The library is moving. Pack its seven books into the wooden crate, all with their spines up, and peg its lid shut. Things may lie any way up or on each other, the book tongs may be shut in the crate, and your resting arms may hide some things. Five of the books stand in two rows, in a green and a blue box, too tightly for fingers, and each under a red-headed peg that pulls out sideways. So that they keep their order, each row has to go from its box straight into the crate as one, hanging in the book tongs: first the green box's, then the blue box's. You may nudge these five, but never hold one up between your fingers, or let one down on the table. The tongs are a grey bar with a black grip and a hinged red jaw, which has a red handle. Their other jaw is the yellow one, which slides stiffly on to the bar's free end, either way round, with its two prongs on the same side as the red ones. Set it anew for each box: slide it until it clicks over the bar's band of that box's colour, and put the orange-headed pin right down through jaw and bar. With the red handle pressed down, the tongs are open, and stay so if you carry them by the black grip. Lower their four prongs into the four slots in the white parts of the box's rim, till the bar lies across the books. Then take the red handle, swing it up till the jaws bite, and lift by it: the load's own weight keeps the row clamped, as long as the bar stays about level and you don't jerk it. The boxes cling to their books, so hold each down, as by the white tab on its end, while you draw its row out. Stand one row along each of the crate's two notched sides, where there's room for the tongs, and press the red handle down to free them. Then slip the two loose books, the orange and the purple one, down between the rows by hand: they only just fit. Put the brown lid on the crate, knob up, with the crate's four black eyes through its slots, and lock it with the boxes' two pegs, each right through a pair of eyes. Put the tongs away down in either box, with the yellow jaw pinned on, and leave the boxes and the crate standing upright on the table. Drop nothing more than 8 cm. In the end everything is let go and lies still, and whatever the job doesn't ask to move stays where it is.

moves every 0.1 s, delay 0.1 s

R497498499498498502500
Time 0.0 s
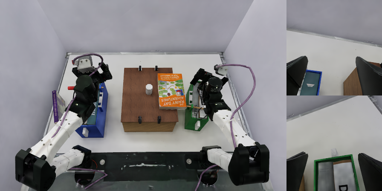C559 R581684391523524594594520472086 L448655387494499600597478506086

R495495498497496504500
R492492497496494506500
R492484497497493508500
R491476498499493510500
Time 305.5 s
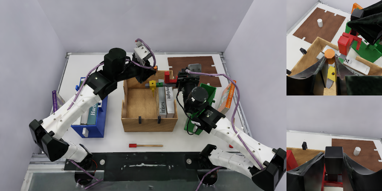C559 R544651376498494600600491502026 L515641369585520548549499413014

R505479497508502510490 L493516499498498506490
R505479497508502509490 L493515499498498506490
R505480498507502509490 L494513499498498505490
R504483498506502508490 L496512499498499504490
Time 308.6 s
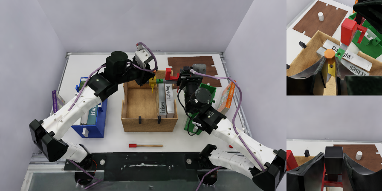C559 R545645375500487599600499500026 L514646368583524549551499414014

L499497498
L499497498
L498498499
hold
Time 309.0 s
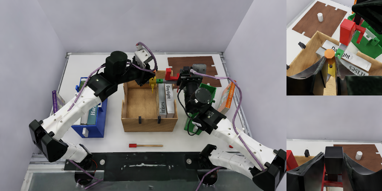C559 R545645375500487599600499500026 L514645368584524549551499414014

hold
hold
L501502501
hold
L500502501
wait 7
L500503501
L500505502499500500490
L500506502
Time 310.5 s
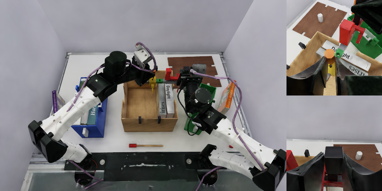C559 R545645375500487599600499500026 L513646368584524549551499414014

L499506503499500498490
L499502504
L499499504
R500498500 L498497503
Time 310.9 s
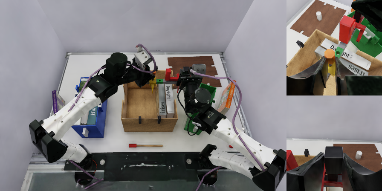C559 R545646375500488599600499500026 L514648368584524548550498414014

R500498500 L499496502
R500498500 L499497502
R500498500 L499497502
R500498500 L499497501
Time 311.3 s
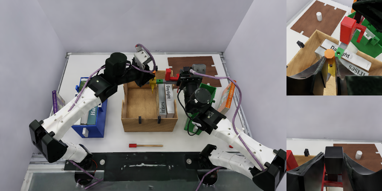C559 R545646375500488599600499500026 L513648368584523549551497414014

R500498500
R500498500
R500498500
R500498500
R500498500
R500498500
R500498500
R500498500
R500498500
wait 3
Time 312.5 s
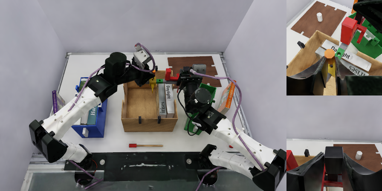C559 R545645375500487599600499500026 L513647368584523549551497414014

hold
L499502499
L499504499
L499506499
L500507500
L501507500
L501508501
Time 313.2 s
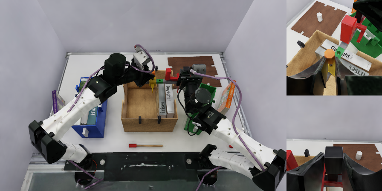C559 R545645375500487599600499500026 L513648368584522549551497414014

L501510501
L501511501
L501514501
L501516501
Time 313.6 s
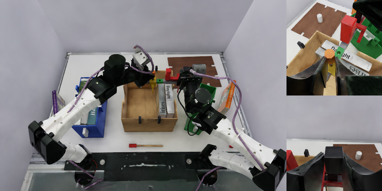C559 R545645375500487599600499500026 L513648368585521549551498414014

L501518501497500502490
L501520501497500503490
L501523501497500503490
L501525501497499503490
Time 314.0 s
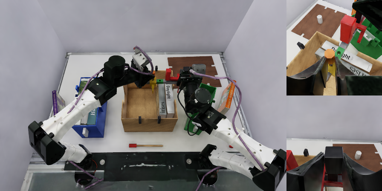C559 R546646375500488599600498499026 L513649368585519549550498414014

R499498500 L501523501496499503490
R499496500 L501521501496499504490
R499496500 L501518502496499503490
R499498500 L502516502496500503490
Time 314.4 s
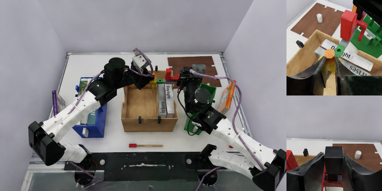C559 R546645375501488599600498499026 L513651368585520549551498414014

L502516501496500503490
L502516501496500503490
L502515501497500503490
L502515501497500503490
L502511501497500502490
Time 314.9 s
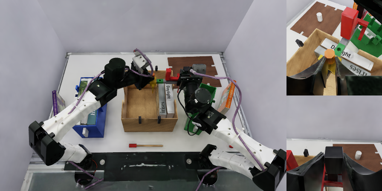C559 R546645375501488599600499499026 L513653368584522549551497414014

L500500500500500500490
L500500500
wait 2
L500500500500500500523
L500500500500500500523
